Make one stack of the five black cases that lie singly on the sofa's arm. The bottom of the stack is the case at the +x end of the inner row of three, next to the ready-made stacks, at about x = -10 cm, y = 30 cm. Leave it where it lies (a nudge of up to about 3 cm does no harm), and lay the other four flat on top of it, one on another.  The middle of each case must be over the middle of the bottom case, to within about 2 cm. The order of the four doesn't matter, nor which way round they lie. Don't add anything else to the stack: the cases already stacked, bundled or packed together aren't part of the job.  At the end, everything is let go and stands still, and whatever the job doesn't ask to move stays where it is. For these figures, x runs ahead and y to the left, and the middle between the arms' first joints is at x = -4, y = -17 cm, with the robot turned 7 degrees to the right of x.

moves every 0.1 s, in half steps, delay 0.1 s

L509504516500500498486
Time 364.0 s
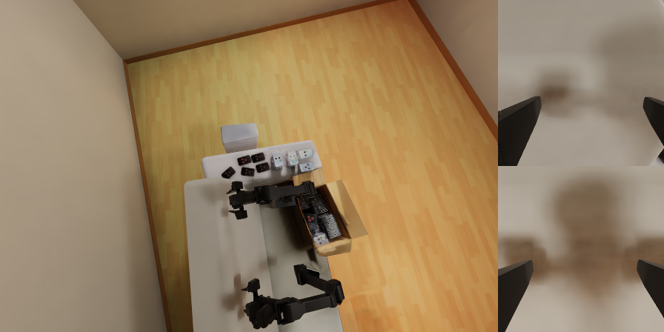C577 R494761144423563489487501599087 L473753263422562488485500599086

L517508531500500498486
L535528565502498488500
L551550590506496479506
L562574608507496471500
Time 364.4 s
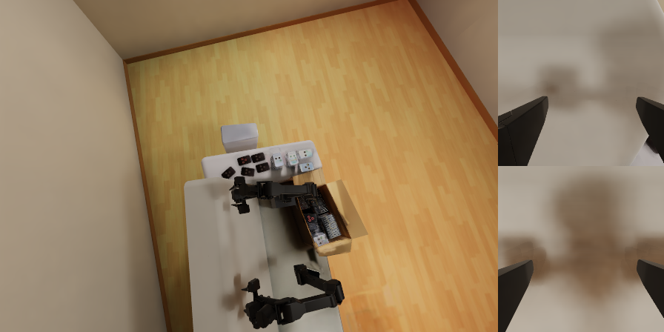C577 R494761144423563489487501599086 L481761277430570489484500599072

L564582609508496467500
L564588611508494465500
L564590611506494463500
L566590613506496463500
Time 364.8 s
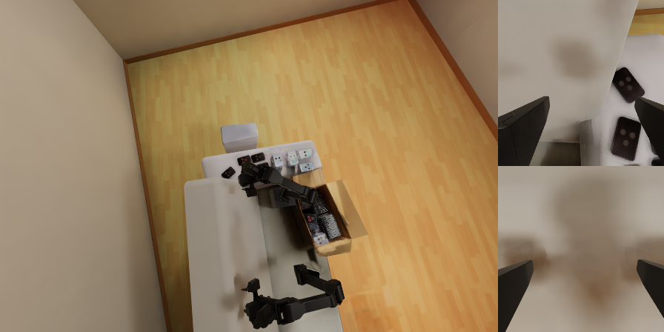C577 R494761144423563489487501599086 L495779300450586490480500598072

L566588613508496463500
L566590613508494465500
L566590613508494465500
L564588613508496465500
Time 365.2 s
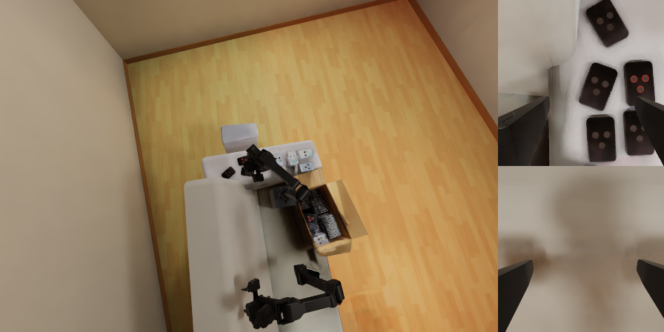C577 R494761144423563489487501599086 L509797322473596493477501597072

L565588615508496463500
L556584601508496465500
L548582585508496465500
L528560549506496475500
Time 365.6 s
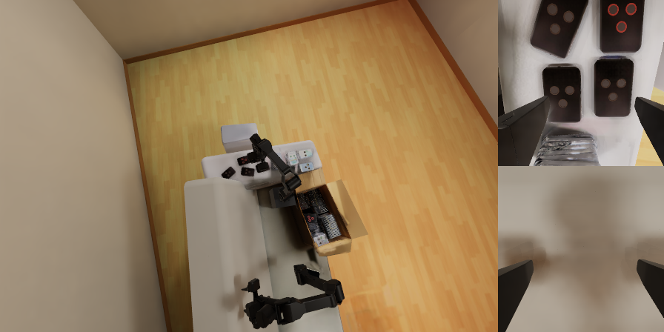C577 R494761144423563489487501599086 L519812339495600496475502597072

L514540525505496483500
L503518507501498492500
L500506502
hold
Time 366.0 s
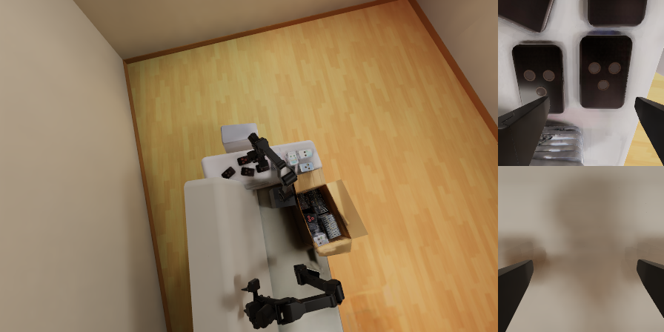C577 R494761144423563489487501599086 L521817342503600498473502596072

hold
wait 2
L495514507
L491530515
L491556519
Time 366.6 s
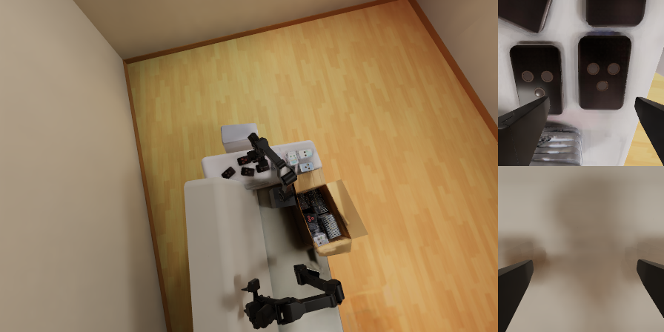C577 R494761144423563489487501599086 L520820343502600499473502596072

L490572521
L494560513
L497540504
L500520500
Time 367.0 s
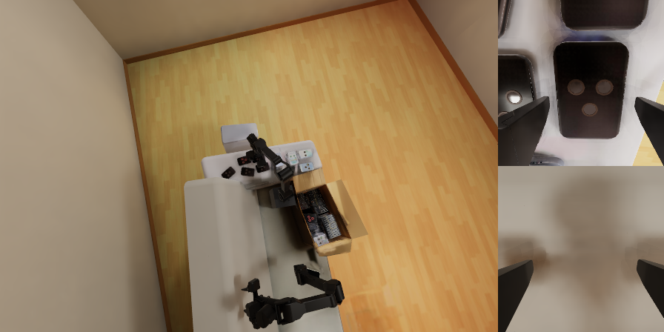C577 R494761144423563489487501599086 L519831346502600499473502596072

L500512500
L500504500
hold
hold
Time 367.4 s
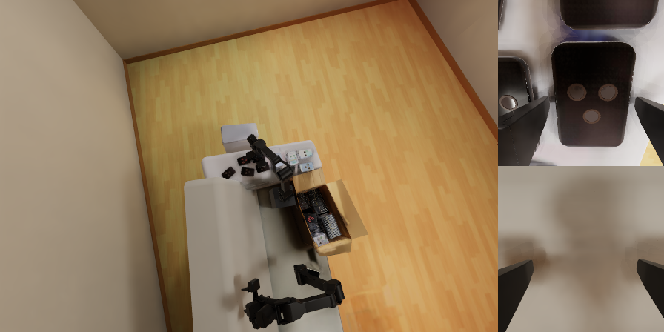C577 R494761144423563489487501599086 L519832346502600498473502596072

hold
hold
L500502500500498500460
L500500500500498500460
L500500500500500500460
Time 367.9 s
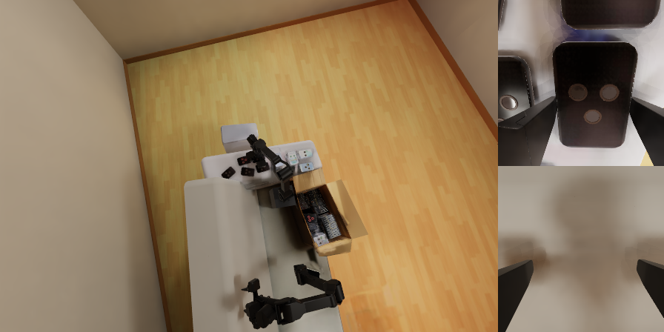C577 R494761144423563489487501599086 L519832346502600498472502596056

L500500500500500500460
L500486500500500500460
L500476498500500500460
L508464479
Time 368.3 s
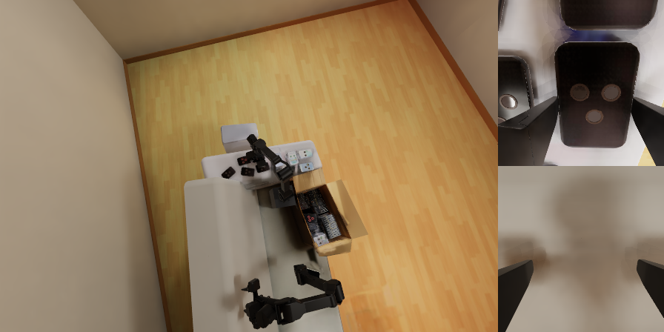C577 R494761144423563489487501599086 L519830346502600499472502596056

L519458459
L533478429
L538500411
L531516428
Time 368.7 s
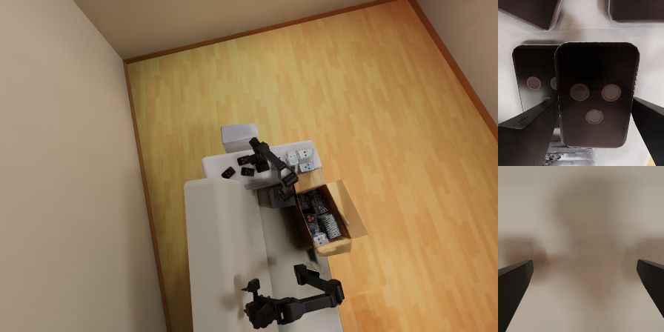C577 R494761144423563489487501599086 L525826333503600498472502596056

L520516457
L509516481
L501518494
L498512500
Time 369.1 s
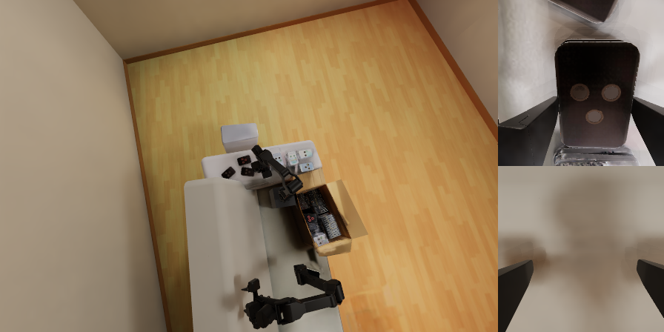C577 R494761144423563489487501599086 L527829327502600499472502596056

L500508500
hold
hold
hold
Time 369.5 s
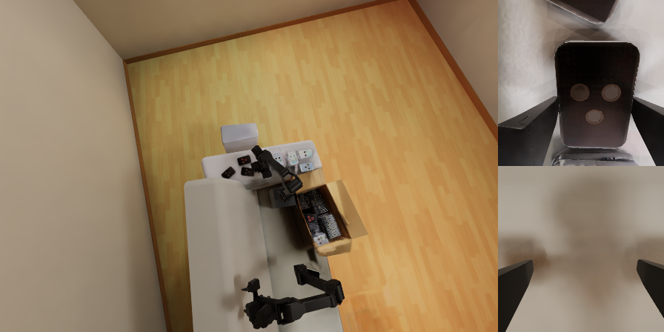C577 R494761144423563489487501599086 L527830327502600499472502596056

hold
L500502500500500500517
L500500502500500500517
L498490502500500500516
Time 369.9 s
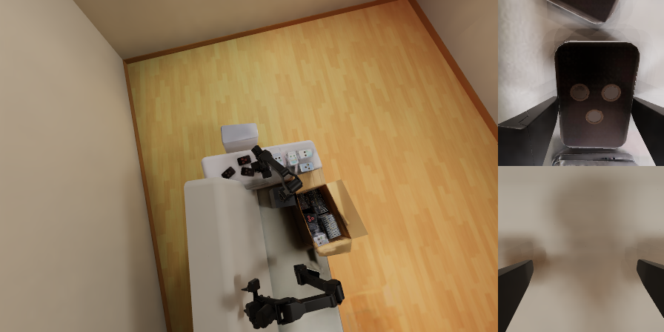C577 R494761144423563489487501599086 L527830327502600499472502596072

L493478503
L469462513
L448452521
L415464536
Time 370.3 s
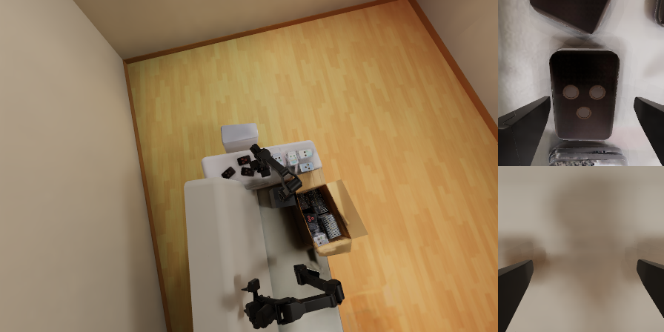C577 R494761144423563489487501599086 L521823330502600499472502596070

L397484543500498500500
L393496544
L399498543500496500500
L427500532
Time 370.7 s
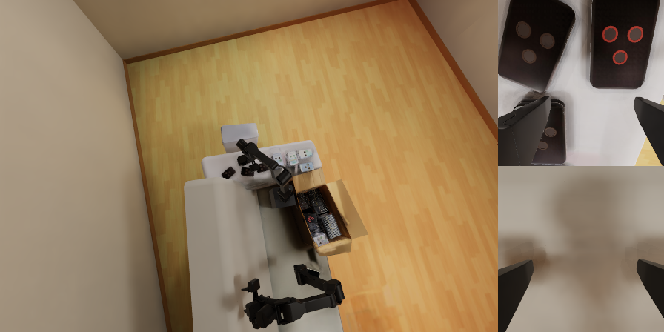C577 R494761144423563489487501599086 L501822339502600499470501596070

L454500520
L480500509
L493500503
hold
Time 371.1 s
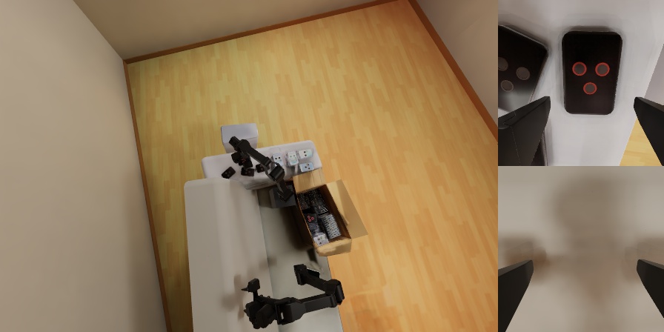C577 R494761144423563489487501599086 L495822341503600499470502595070

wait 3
L498510500
L496522501500502500500
L498540500
L498550500
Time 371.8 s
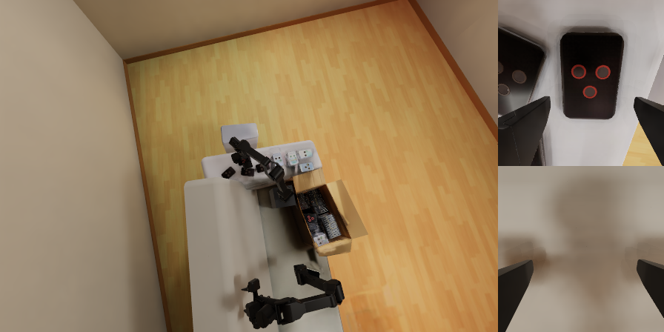C577 R494761144423563489487501599086 L495827341503600499471502596070

L498540500
L500524502
L500512502
L500510500
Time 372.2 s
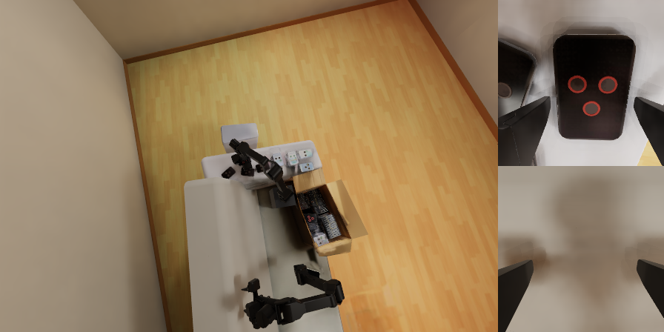C577 R494761144423563489487501599086 L495832341503600499471502596070

L500504500
hold
hold
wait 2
L500500500500502500460
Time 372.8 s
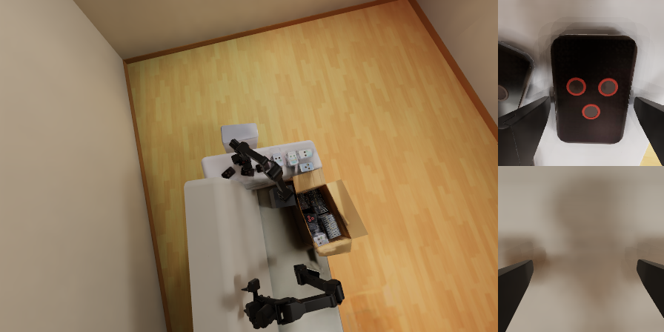C577 R494761144423563489487501599086 L495832341503600499471502596070

L500500500500502500460
L500500500500500500460
L500500500500500500460
L502486500500500500460
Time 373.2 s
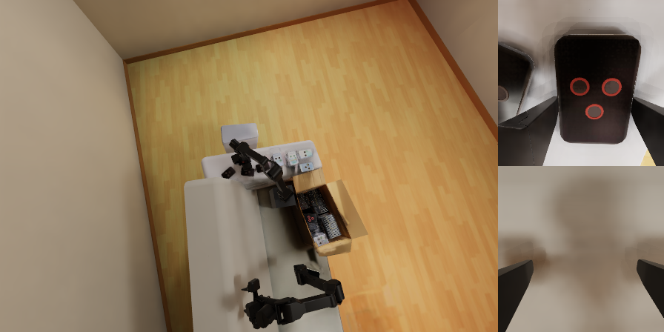C577 R494761144423563489487501599086 L495832341503600499471502596056

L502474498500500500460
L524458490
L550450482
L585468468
